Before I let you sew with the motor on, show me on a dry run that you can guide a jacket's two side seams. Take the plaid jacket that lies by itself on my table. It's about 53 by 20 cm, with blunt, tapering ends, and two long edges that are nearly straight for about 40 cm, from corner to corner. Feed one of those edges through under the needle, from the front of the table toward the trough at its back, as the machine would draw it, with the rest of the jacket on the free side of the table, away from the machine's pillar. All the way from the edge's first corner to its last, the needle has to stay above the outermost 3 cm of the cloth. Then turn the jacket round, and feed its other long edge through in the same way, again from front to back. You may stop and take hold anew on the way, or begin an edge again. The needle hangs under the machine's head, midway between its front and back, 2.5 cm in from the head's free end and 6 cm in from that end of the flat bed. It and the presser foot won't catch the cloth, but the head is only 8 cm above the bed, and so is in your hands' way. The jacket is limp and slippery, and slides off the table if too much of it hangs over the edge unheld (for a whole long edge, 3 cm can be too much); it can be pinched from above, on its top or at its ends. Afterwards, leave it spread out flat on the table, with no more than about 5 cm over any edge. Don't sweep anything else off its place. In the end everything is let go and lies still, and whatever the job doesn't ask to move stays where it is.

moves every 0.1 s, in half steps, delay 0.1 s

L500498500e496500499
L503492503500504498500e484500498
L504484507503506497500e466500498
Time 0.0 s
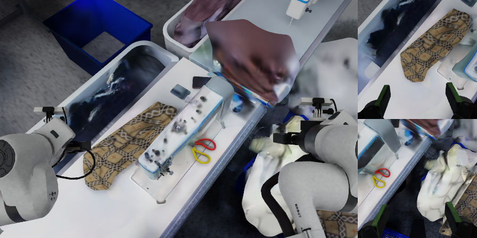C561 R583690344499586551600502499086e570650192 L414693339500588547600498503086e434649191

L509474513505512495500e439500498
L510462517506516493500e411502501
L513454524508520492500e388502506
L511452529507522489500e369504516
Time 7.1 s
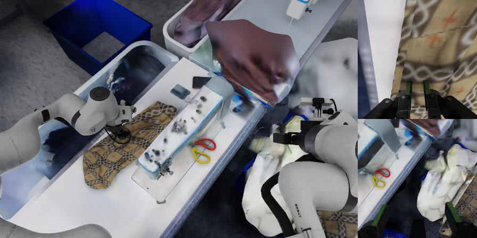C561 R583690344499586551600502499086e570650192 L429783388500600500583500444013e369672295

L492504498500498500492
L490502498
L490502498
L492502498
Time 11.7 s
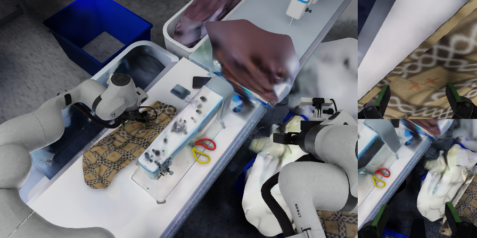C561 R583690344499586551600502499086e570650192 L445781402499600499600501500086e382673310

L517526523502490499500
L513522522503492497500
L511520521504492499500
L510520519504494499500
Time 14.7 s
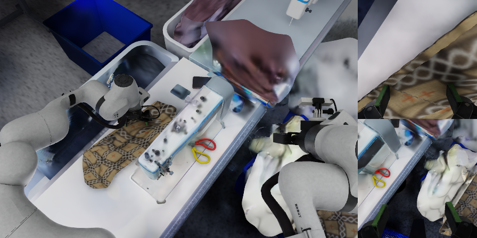C561 R583690344499586551600502499086e570650192 L447785405500600501600500506086e384676313

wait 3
L500502500
L500506500
L500510502
L500514502
L500518502
L496522499498496500500
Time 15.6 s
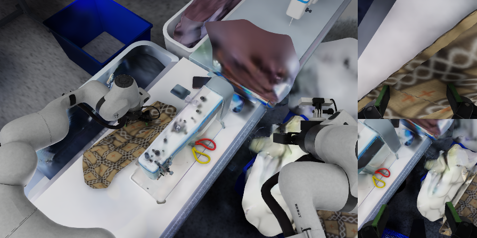C561 R583690344499586551600502499086e570650192 L447786404500600501600500505086e384676313

L493524496498492500500
L485524494498486500500
L480524491500482498500
L471524485500476498500
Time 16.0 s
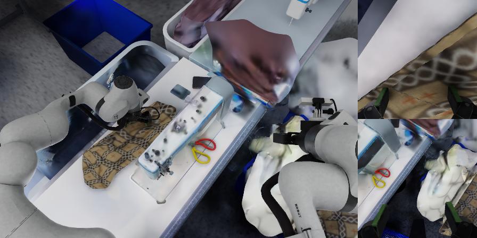C561 R583690344499586551600502499086e570650192 L447787404500600500600500509086e383676312

L464526479498472500500
L457528471498470501500
L456528469498468501500
L457528463498468501500
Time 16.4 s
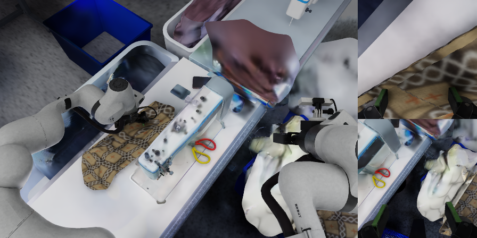C561 R583690344499586551600502499086e570650192 L443788402501600501598499521086e381676310

L458530459498468501500
L462532454496468501500
L463532450495468503500
L465534447495468503500
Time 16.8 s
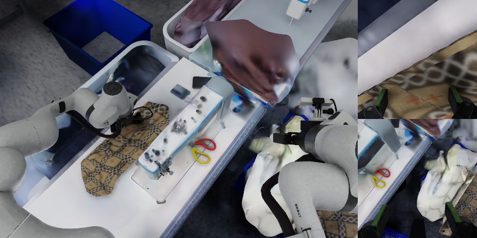C561 R583690344499586551600502499086e570650192 L438788399501600502593498536086e378673307

L468534443496466501500
L473536442496468501500
L475536443494472501500
L479538443494476501500
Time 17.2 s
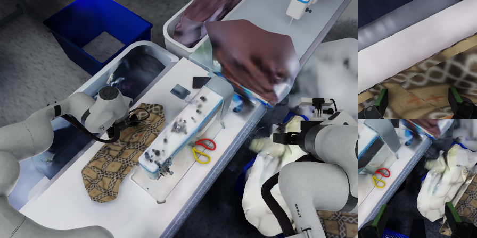C561 R583690344499586551600502499086e570650192 L435788395500600503587498549086e376670303

L486538454494482501500
L490538456494484501500
L491538459492486500500
L490536456492484498500
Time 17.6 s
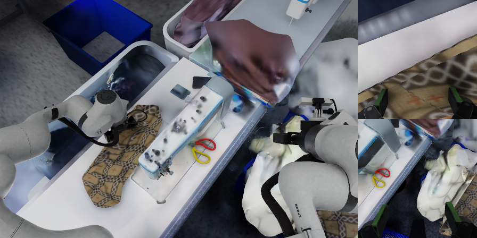C561 R583690344499586551600502499086e570650192 L433788391499600503583499556086e375668301

L490538455492484498500
L490538455492484498500
L493538459492488498500
L496536464492492498500
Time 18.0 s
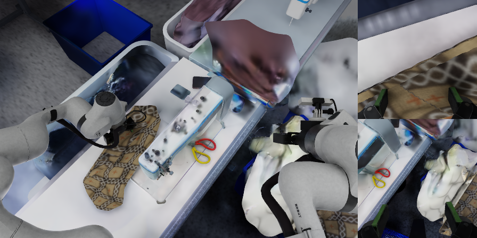C561 R583690344499586551600502499086e570650192 L432788389499600503579499561086e375667299

L497538468492494498500
L499538471492496498500
L499538471492496498500
L498538473492496498500
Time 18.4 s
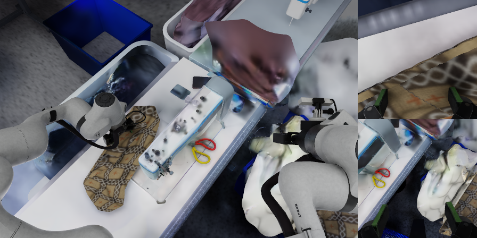C561 R583690344499586551600502499086e570650192 L432788388499600503578499562086e375666299

L498538473492496498500
L498538473492496498500
L498538473492496498500
L500538473492498498500
L500538473492498498500
L500538473492498498500
L500540473492498498500
L499540471492494498500
L496540466492488498500
L494540457493482496500
L493540451493476496500
L489540444493470496500
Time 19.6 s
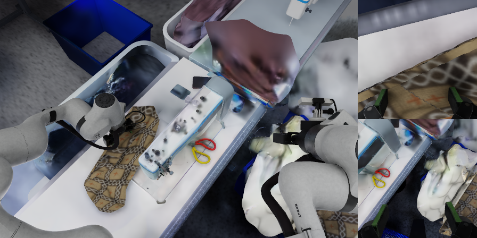C561 R583690344499586551600502499086e570650192 L431788387499600503575499566086e375665298

L489540436492466498500
L488540431492464498500
L489540425492462498500
L491540424492460498500
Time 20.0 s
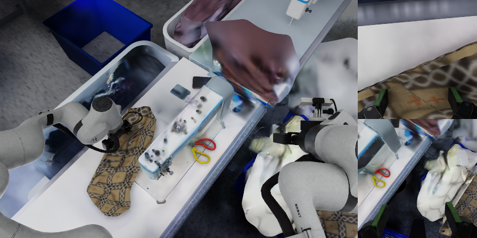C561 R583690344499586551600502499086e570650192 L429788383499600504565498576086e374663295

L492540422493460496500
L492538420491462496500
L493538418491462496500
L495536417491462496500
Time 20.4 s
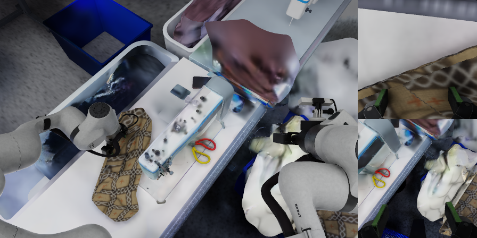C561 R583690344499586551600502499086e570650192 L427788378498600504549497587086e374659291

L498536415491460496500
L500534412491460496500
L503532410491462496500
L505528409491462496500
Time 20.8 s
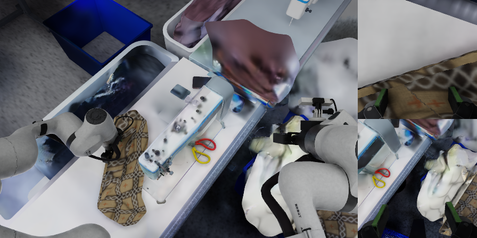C561 R583690344499586551600502499086e570650192 L425788372498600504532496595086e375655287

L505526409491462496500
L505526409491462496500
L505524411491462496500
L506522413492462498500
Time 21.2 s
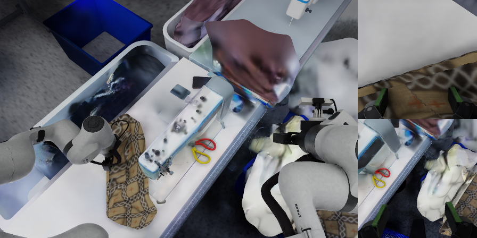C561 R583690344499586551600502499086e570650192 L425788364499600504514496599086e375651283

L506522413492462498500
L506520413492464498500
L506520413492464498500
L506518415492466500500
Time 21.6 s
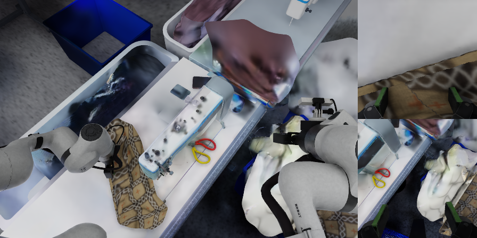C561 R583690344499586551600502499086e570650192 L425788356500600504495496600086e377648279

L504518421492468500500
L505516427492474500500
L502516441491482502500
L500516447491484502500
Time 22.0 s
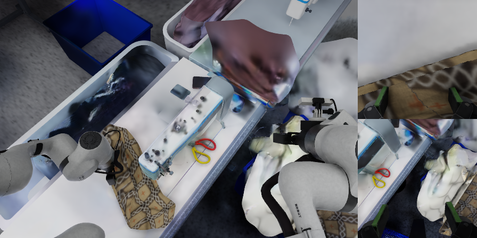C561 R583690344499586551600502499086e570650192 L426788349500600504481496598086e379644276

L499518451491486502500
L499518451491486502500e522484501
L500518449492484500500e526480502
L500518447492484500500
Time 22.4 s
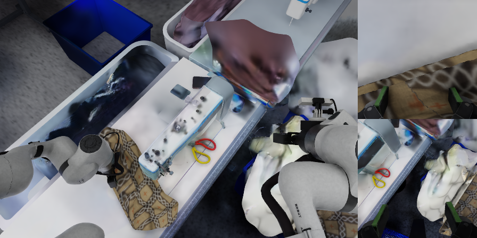C561 R583690344499586551600502499086e570650192 L426788347500600504475496597086e381642275

L499520451489486502500
L498520456489490502500
L499520463489494502500e512496509
L500520467490496500500e508498510
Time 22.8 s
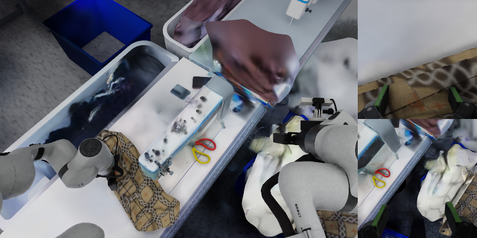C561 R583690344499586551600502499086e570650192 L426788344500600505470495595086e384640275

L501520469490496500500
L501520469487496501500
L501520469487496501500
L501522471487498501500
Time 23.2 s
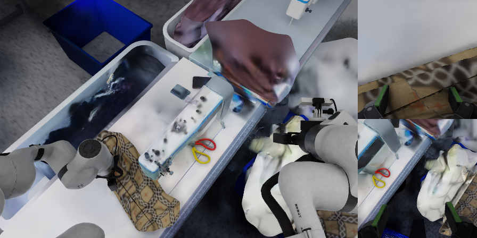C561 R583690344499586551600502499086e570650192 L426788344500600505469495595086e385639275

L501522471487498501500
L501522471489498502500
L501522471489498502500
L501522471489498502500
L501520471489498502500
L501520471488498499500
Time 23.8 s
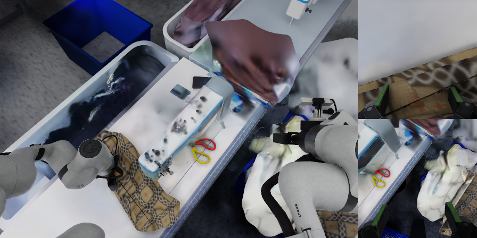C561 R583690344499586551600502499086e570650192 L426788344500600505469495595086e386639275

L501518471488498499500
L501502471488498499500
L498484473490498500500
L492472473489510502500
L482462479491522502500e516476450
L476460496495534503500e505484452
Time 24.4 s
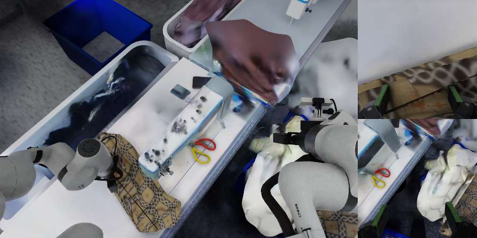C561 R583690344499586551600502499086e570650192 L426786341501600502469499595086e387637272

L473462510497542503500
L473466516499546504500
L478470522500548502500
L480472524500550500500
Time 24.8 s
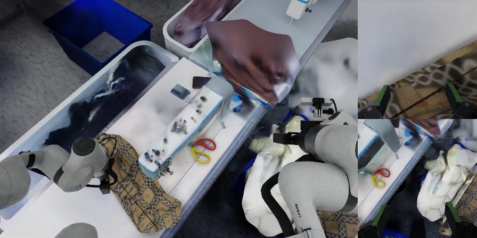C561 R583690344499586551600502499086e570650192 L422783339499600500488500599086e388635266

L481472526500550498500
L487476528501536496500
L489476530501528496500
L486476534501522496500
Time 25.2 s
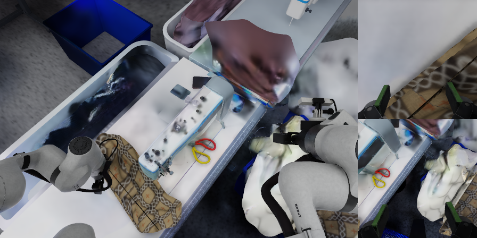C561 R583690344499586551600502499086e570650192 L419782338498600499509501600086e386635263

L485476536501520496500
L483476537503520497500
L483476535503518497500
L483476535503518497500
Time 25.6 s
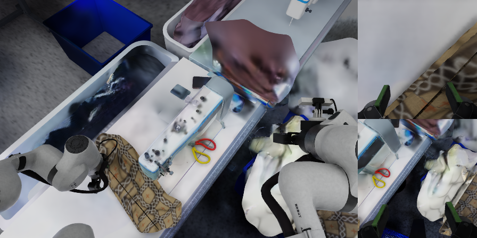C561 R583690344499586551600502499086e570650192 L417781339499600499518501598086e384636261

L488478532502514499500
L493478531502510499500
L496480532502506499500e468522488
L497480530e470520489
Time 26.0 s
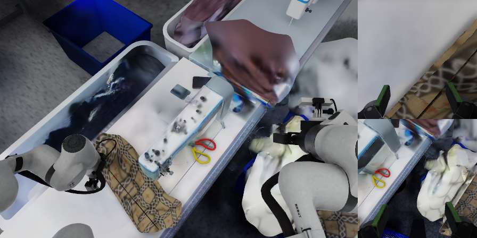C561 R583690344499586551600502499086e570650192 L415781339499600499522501597086e383637260

L496480532
L496480532
L495482528
L498488518
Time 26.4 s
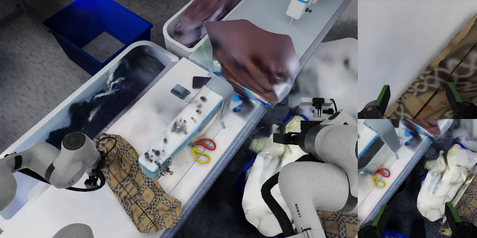C561 R583690344499586551600502499086e570650192 L415779342499600499523501597086e381638259

L501496506
hold
L501502496
L501502496
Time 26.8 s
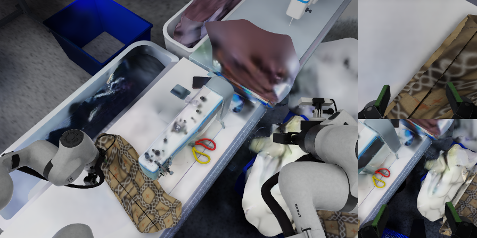C561 R583690344499586551600502499086e570650192 L415778344500600500524500597086e378640258

L499502496
L499502496
L499502496
L499502496
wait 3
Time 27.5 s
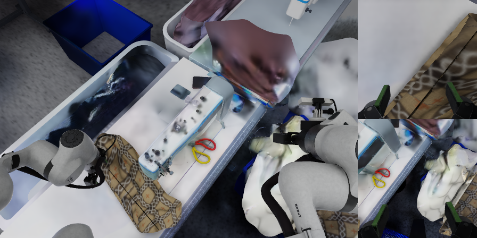C561 R583690344499586551600502499086e570650192 L415778343500600500524500597086e378640258

hold
hold
hold
hold
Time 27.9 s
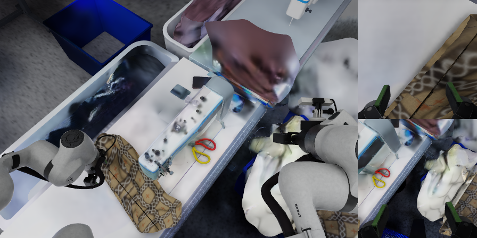C561 R583690344499586551600502499086e570650192 L415778343499600500524501597086e379640258

hold
L503500503
L503500503
L503500503e500500500
L503500503500502498500e500500500
L503500503500506498500e498502500
L503500503500510498500e498502500
L503500503500514498500e496504499
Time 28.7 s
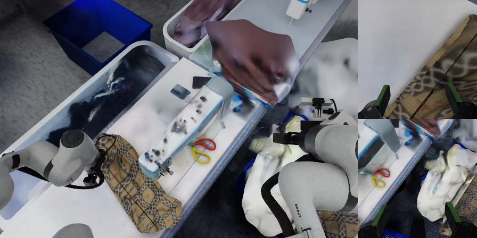C561 R583690344499586551600502499086e570650192 L414778343499600500525500597086e379640258

L506500501500518498500e494504501
L506500501500524498500e494506501
L508500502500528498500e492508500
L508500502500532498500e488508499
